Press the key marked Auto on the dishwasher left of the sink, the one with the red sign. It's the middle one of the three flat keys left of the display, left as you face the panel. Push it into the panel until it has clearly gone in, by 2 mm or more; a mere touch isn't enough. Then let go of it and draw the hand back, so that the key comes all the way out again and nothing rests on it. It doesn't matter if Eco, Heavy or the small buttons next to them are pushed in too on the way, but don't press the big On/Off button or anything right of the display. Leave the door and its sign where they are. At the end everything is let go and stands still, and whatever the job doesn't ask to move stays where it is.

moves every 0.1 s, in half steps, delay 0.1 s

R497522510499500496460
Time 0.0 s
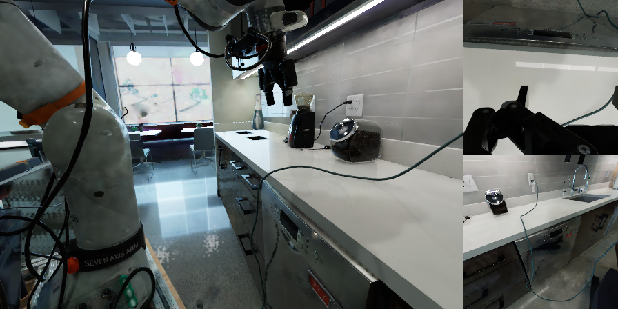C513 R531504395517598509472496596088e413433332

R494546519495500493460
R494570530494502489460
R492586537492502488460
R494592538491504486460
R499568526493502487460
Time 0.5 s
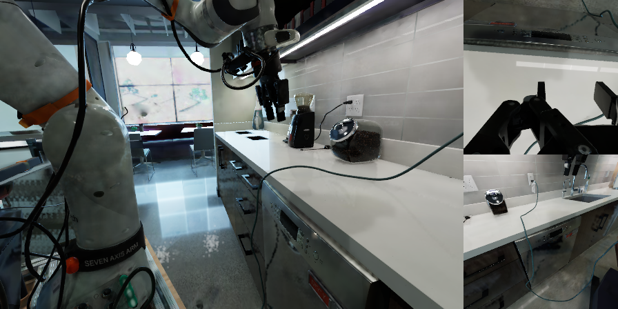C513 R529515400521598506471500596046e414432334

R500566525493502487460
R500568525493504487464
R501580532493504486473
R502564525493504487483
R504568524493504487493
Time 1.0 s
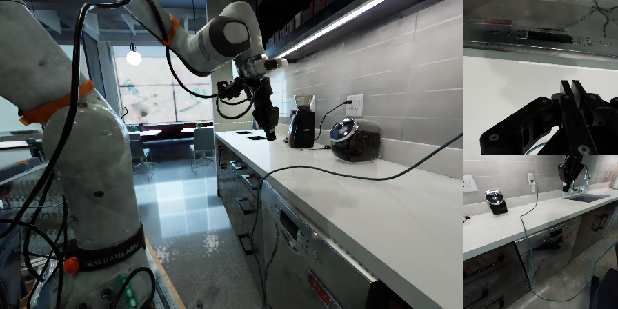C513 R527529405527596502472506596000e416431337

R506572523493504487500
R506582528493504486500
R504564522494502489500
R504570524494502489500
R505572526494502489500
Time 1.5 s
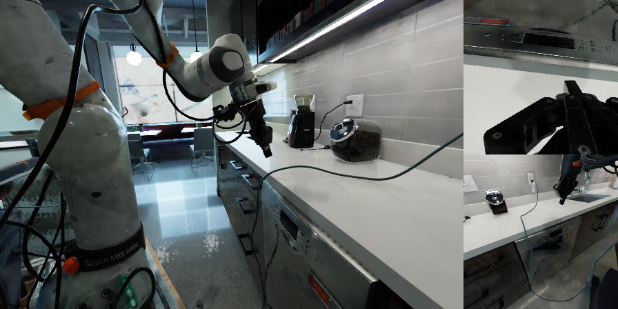C513 R526541410533594498474512596000e421430344

R504584530493502487500
R503568527497502491500
R504572528497502491500
R506576530497502491500
R505586532496502489500
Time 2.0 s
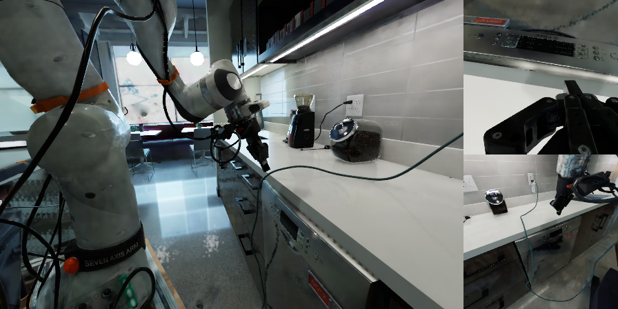C513 R525554413540591492475519595000e429429352

R502568531500502494500
R504570535501502496500
R510566535500502494500
R512566534500502494500
R509564533501504496500
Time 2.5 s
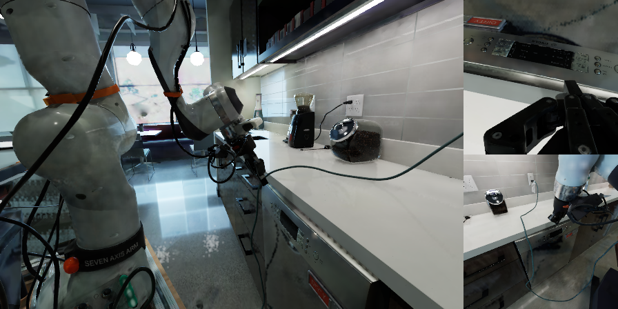C513 R524567416546588490476523594000e441430358

R511552526
R514542523499504496500
R515534518496504495500
R515528514496504495500
R513526512498502494500
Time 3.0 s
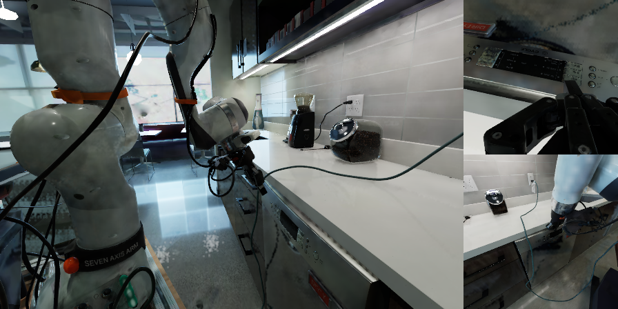C513 R524575419547587489478524595000e454432359

R513522512
R510522511498502494500
R512520511496502495500
R510516511
R510510511
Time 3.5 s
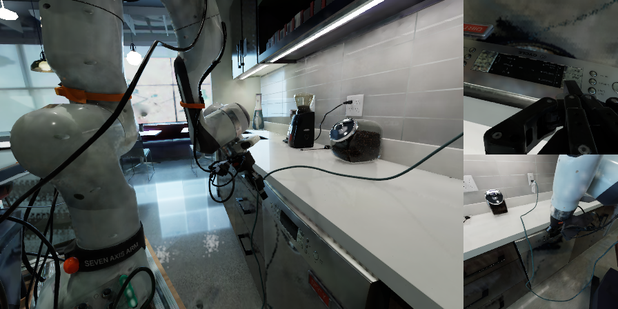C513 R524579419548587488479525594000e460434360

R510506509
R510502509
R509500507
R509498507
R508498506
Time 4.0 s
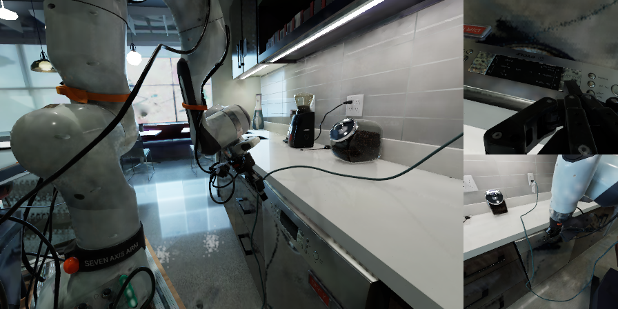C513 R524580420548587488479525594000e462434360

R508498506
R508498506
R508498506
R508498506
R506500506
R504500505
R503502503
hold
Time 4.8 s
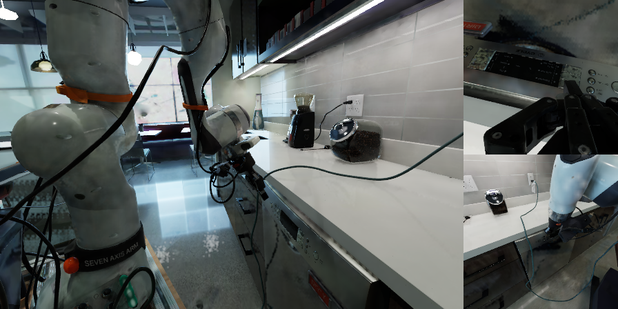C513 R525579420549586487479526594000e462435361

hold
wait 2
R504524499
R504548499
R506570498
R508584499
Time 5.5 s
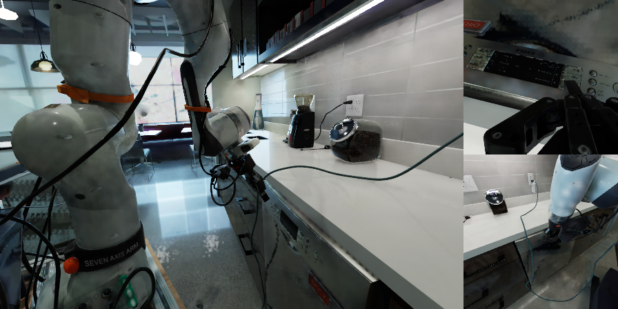C513 R526583420551585487479527594000e467437362

R518584502
R525576506
R524558508
R525538510
R527520510
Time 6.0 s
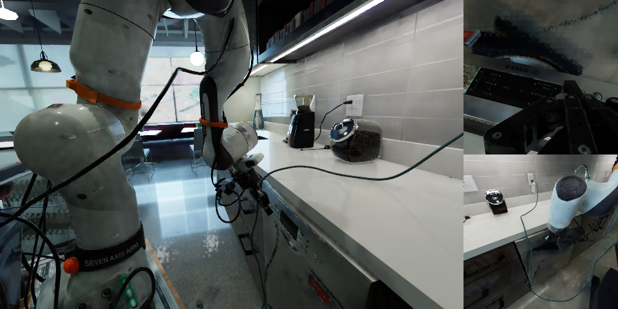C513 R530595420550586487480527594000e479444363

R527508510
R528502507
R518500504
R517500500
R517500500
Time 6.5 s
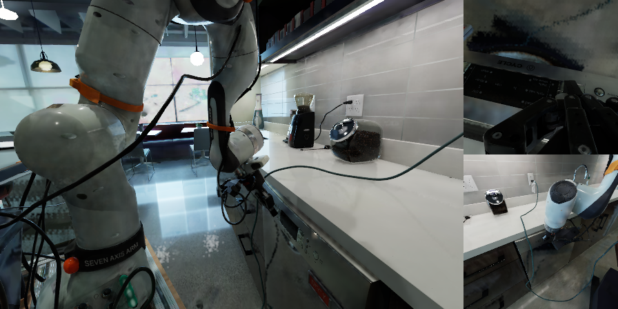C513 R534596422550586487481525595000e483446364

R515500499
R515502501
R517502500
R517502500
R515500499
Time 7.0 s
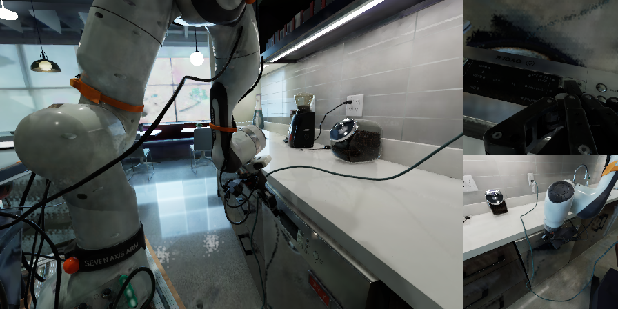C513 R536596422550586487481525595000e484447364

R515498499
R515496499
R515496499
R515496499
R515496499
R515496499
